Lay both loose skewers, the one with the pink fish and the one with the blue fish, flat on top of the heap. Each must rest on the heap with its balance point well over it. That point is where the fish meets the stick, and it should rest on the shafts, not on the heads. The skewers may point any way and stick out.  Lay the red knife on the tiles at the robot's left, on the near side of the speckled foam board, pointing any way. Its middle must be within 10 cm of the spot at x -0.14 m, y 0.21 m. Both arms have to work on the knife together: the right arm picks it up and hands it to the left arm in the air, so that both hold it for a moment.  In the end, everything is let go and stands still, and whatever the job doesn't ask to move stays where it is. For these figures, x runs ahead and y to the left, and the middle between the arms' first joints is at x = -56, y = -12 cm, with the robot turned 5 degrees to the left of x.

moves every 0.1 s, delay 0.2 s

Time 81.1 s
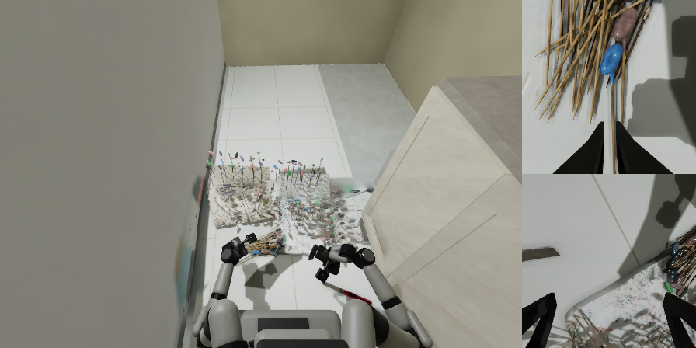C551 R563785343468595504420471552089e616737261 L479815371533593517544501410010e455755274

R529535469493529507500e481518445
R531534464492527505500e481512447
R531529462493524502500e482506451
R528524463494521501500e484502457
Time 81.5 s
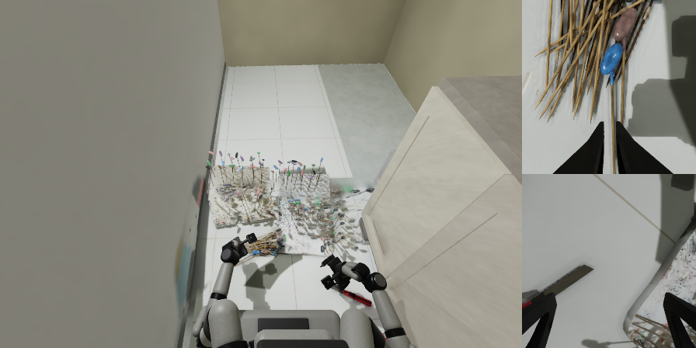C551 R576798334462592512451469582089e609746241 L479815371533593517544501410010e455755274

R523519467494517500500e486499465
R517514474495513500500e489498474
R509507484498507500500e493498484
R503502493e497499493
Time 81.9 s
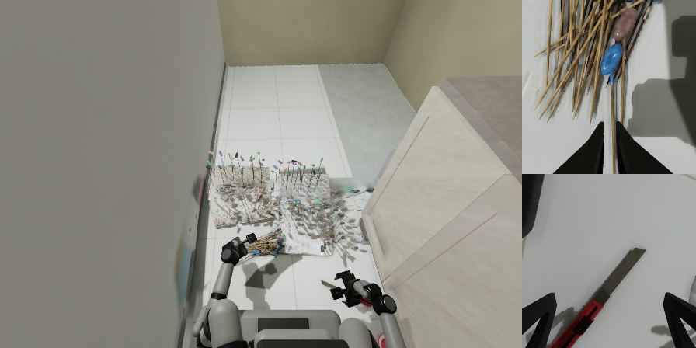C551 R588806321466593514476477594089e604747225 L479815371533593517544501410010e455755274

R499500498
hold
hold
hold
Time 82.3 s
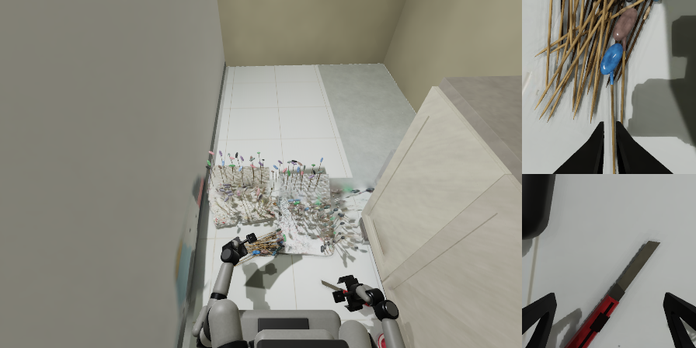C551 R590808318467593514480478595089e602747222 L479815371533593517544501410010e455755274

hold
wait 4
R503504502498505501464
R506508504497509501464
R508512505496513501478
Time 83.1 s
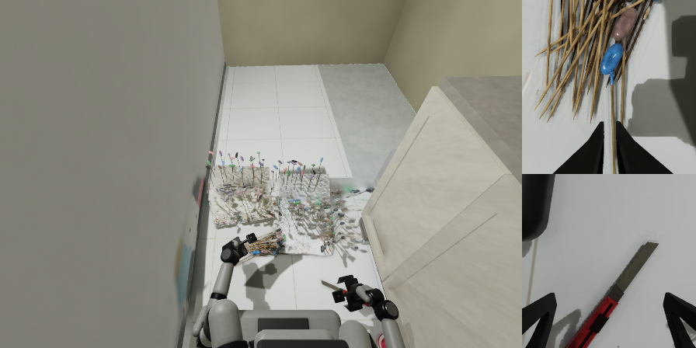C551 R590808319467593515481478596082e602747222 L479815371533593517544501410010e455755274

R512514507494516501500
R514515508494517502500
R514515509494516502500
R513516508494516502500
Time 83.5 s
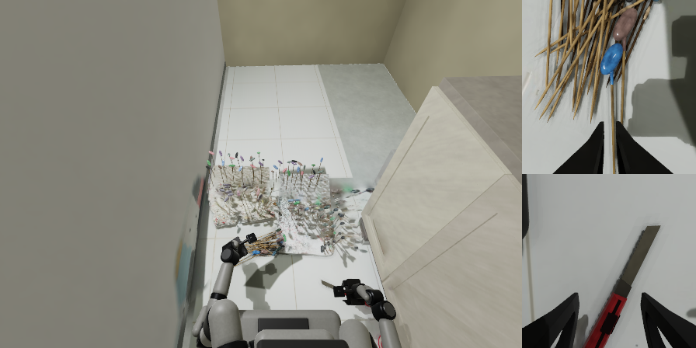C551 R593812320467593516501484599051e600750223 L479815371533593517544501410010e455755274

R512515508494517501500e490511512
R513515508493517501500
R512515508493517502500
R510516507495512501500
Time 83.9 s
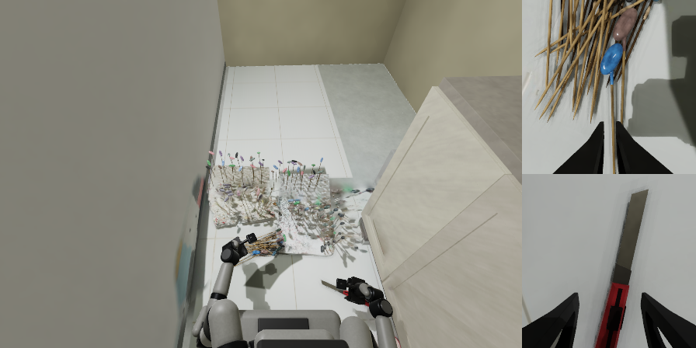C551 R598819323468593516526492596051e597753227 L479815371533593517544501410010e455755274

R506516505497507501500
R503514503498505501500
R503511503
R501510502
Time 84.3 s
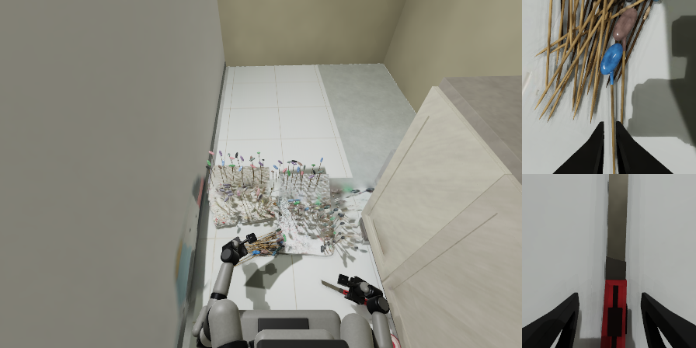C551 R601825325468594515541499591051e594756231 L479815371533593517544501410010e455755274

R501509501
R501508501
R501505502
R501505502
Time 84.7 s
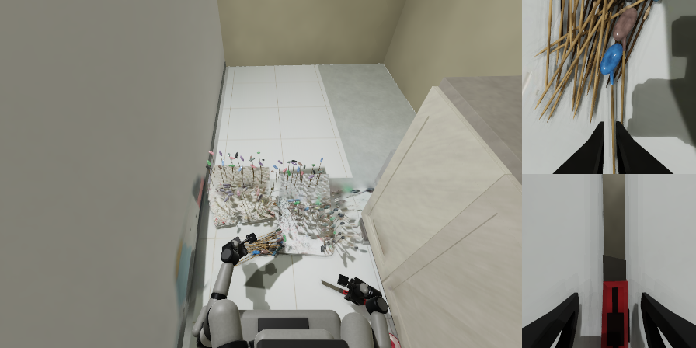C551 R602829325468594515544500590051e594756232 L479815371533593517544501410010e455755274

R501506502
R500506502
R500504502500499499460
R500501502500498499460
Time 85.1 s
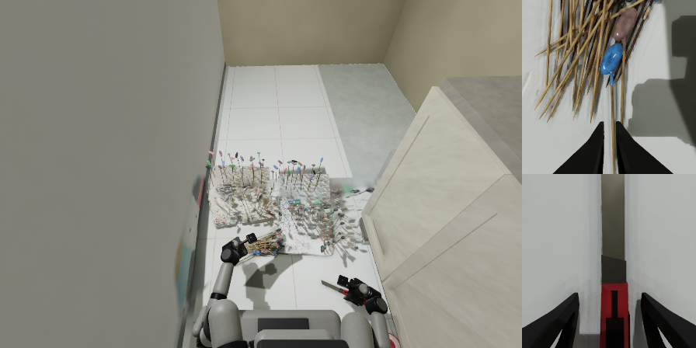C551 R602831325468594515544500590051e594757233 L479815371533593517544501410010e455755274

R500500501500499499463
R500500501500499499476
R501501501500499499476
R501501500500499500476
